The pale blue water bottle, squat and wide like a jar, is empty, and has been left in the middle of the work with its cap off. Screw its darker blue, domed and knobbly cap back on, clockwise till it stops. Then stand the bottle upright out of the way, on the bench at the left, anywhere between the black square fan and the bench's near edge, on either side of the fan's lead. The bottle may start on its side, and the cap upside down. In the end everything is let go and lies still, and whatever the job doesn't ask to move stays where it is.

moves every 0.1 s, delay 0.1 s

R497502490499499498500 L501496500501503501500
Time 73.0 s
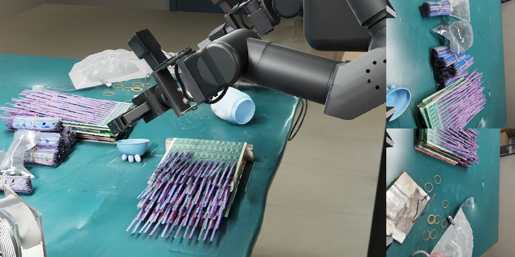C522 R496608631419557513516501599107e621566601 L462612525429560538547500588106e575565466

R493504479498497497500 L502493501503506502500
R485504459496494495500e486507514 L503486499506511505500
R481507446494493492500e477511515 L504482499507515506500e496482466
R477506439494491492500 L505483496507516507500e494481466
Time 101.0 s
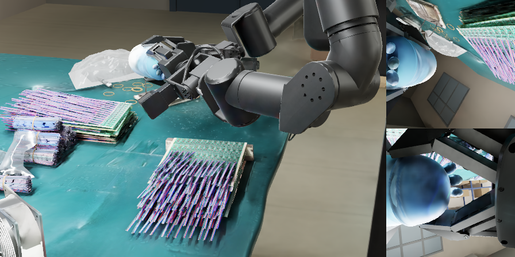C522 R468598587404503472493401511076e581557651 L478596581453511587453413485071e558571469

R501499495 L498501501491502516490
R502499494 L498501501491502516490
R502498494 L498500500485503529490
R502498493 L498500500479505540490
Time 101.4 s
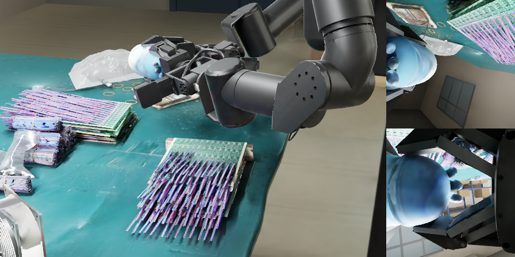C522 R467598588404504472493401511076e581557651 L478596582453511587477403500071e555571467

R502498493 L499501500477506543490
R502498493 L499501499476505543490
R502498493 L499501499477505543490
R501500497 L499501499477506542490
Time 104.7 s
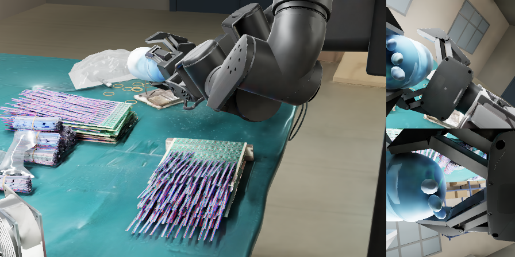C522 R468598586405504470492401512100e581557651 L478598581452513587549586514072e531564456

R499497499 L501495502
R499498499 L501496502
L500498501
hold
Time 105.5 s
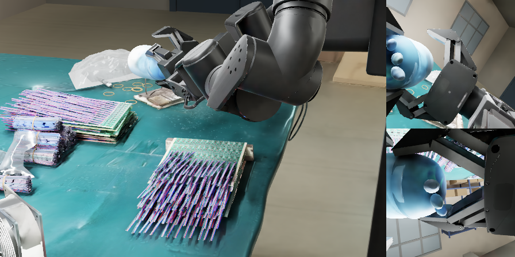C522 R472596587404502470494401512107e583556652 L478597581452512587549586515072e531563455

R543504511 L500500489497501499490
R538503509 L499500478495501498490
R527502506 L497501455489502496490
R518503503 L497502440484503494490
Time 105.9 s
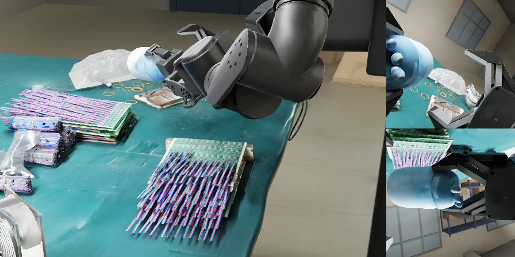C522 R486596592404502470494401512107e592550657 L478597575454518587552585510072e530558450

R510502501 L495501432482503495490
R505503500 L497500433483503494490
R502502500 L497501433483503494490
R502502499 L497501433482504495490
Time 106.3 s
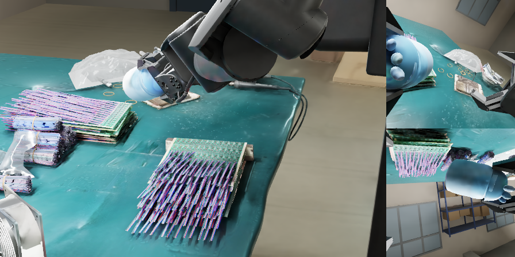C522 R489596593405502470494401512107e594549659 L477597548460542581560579489072e524534432

R502502499 L498501433482504495490
R502502500 L497501433482504494490
R502502500 L497502432482504494490
R501501500 L496502430481503494490
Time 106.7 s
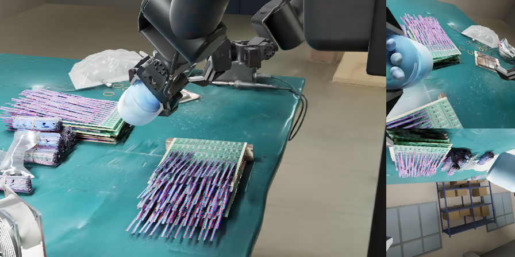C522 R489596593405503470494401512107e594549658 L476597522469563571566568468072e514500428

L496503429481503494490e486437521
L495502429482503494490e490449522
L496503428482503494490
L496502428481503494490
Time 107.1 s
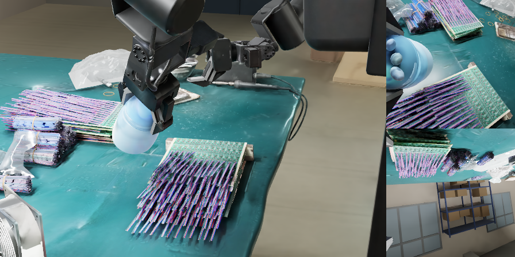C522 R489596593405503470493401512107e594549659 L476598494479581554570552450072e509477435

L496501428481503494490
L495501428482502494490
L496501428482502493490
L496500427482503493490
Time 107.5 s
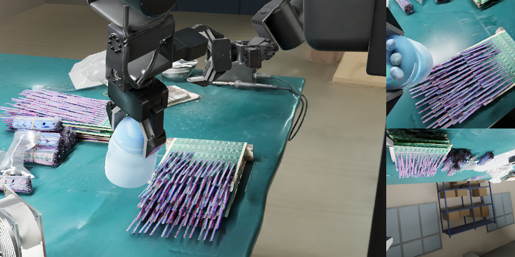C522 R489596593405503470493401512107e594549659 L475598467490594534571531437072e507468441

L495500428482503494490
L496501428481503494490
L497510433484502495490
L496518439488502496490
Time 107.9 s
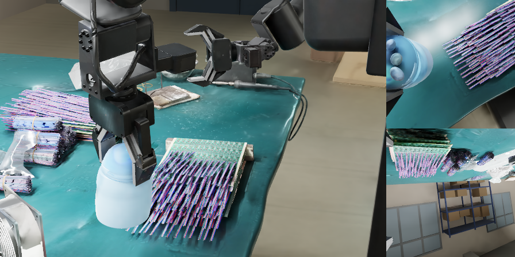C522 R489596593405503470493401512107e594548659 L474599439500599510570508429072e504469443

L499532453493501497490
L498541464497500499490
L500534478e506539481
L499523486
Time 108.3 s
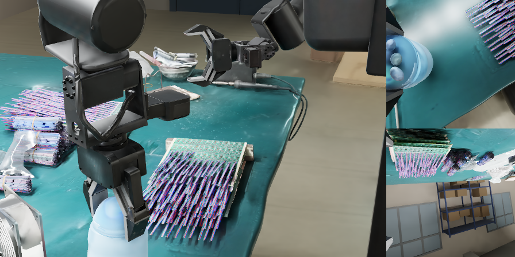C522 R489596593405503470493401512107e594548659 L474612422503600503569499428072e503482438

L496515494
L499513496
L499508497
L499505497
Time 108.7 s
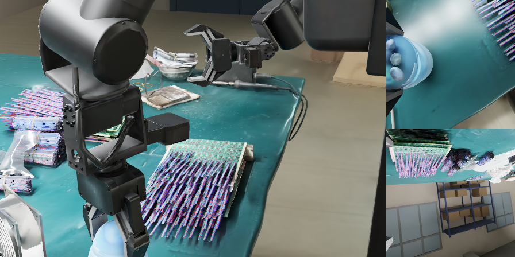C522 R489596593405503470493401512107e594548659 L473619420503600503569500428072e505490434

L499502498
L500501498
L500500497
L500500497
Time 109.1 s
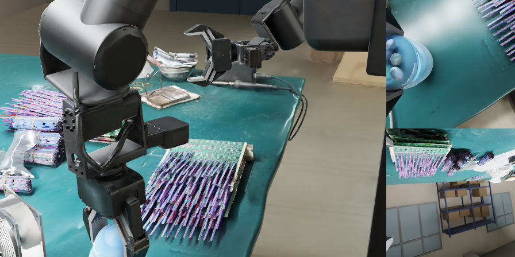C522 R489596593405503470493401512107e594548659 L473620420503600503569500428072e505491434

L500500497
L500500497
L499500498
L500500498
L499500499
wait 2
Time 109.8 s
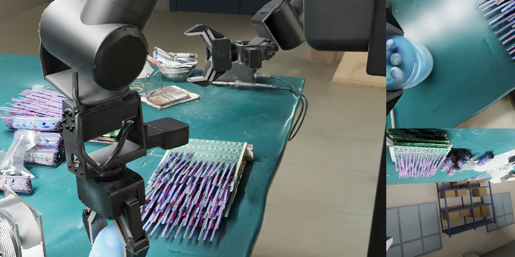C522 R489596593405503470493401512107e594548659 L473620419503600502569499428072e505491434

hold
hold
L500500501500500500535
L500500501500500500535
L500500500500500500531
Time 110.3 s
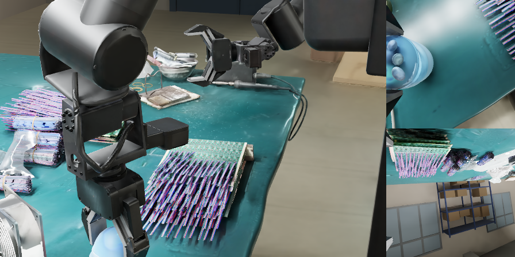C522 R489596593405503470493401512107e594548659 L473620420503600502569499428084e505492434

L500499500500500500513
hold
hold
hold
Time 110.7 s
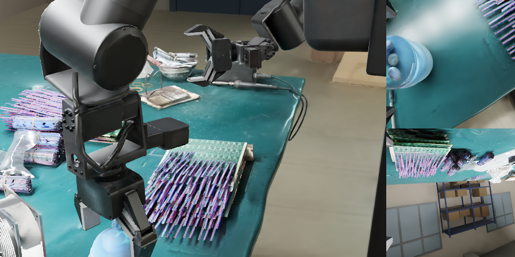C522 R489596593405503470493401512107e594548659 L473619420503600502569499428106e505491434

hold
L500492500
L500484500
L499468499
L499457499
L498456497
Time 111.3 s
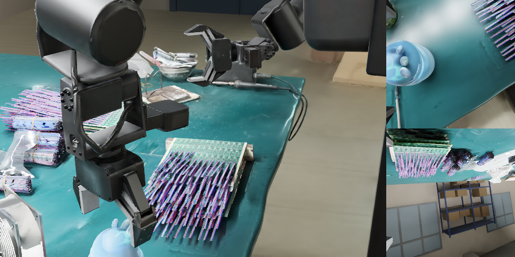C522 R489596593405503470493401512107e594548659 L473610420503600502569500428106e504483437

L500461498
L501474499
L500483499
L501493500
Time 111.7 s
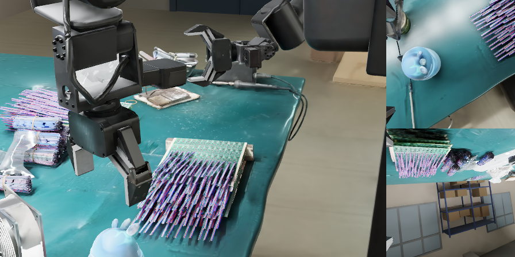C522 R489596593405503470493401512107e594548659 L472597419503600502569499428106e503472441

L500497500
hold
hold
hold
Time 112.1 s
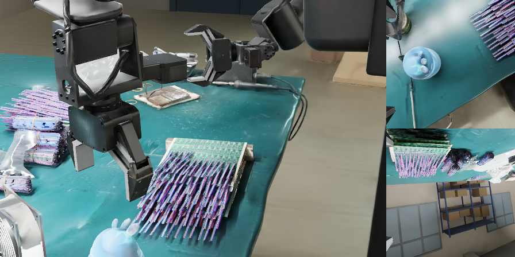C522 R489596593405503470493401512107e594548659 L473596419503600502569499428106e504471442

hold
hold
hold
hold
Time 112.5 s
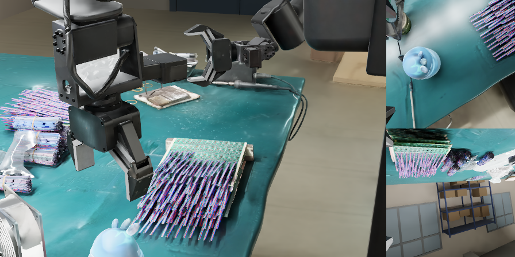C522 R489596593405503470493401512107e594548659 L473596419503600502569499428106e504471442

hold
hold
hold
hold
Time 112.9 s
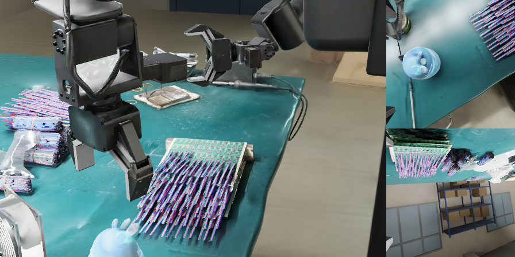C522 R489596593405503470493401512107e594548659 L473596419503600502569499428106e504471442

hold
hold
hold
hold
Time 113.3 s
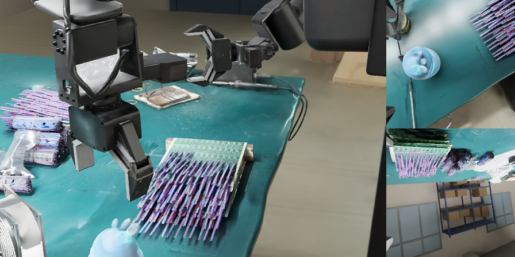C522 R489596593405503470493401512107e594548659 L473596419503600502569499428106e504471442

done
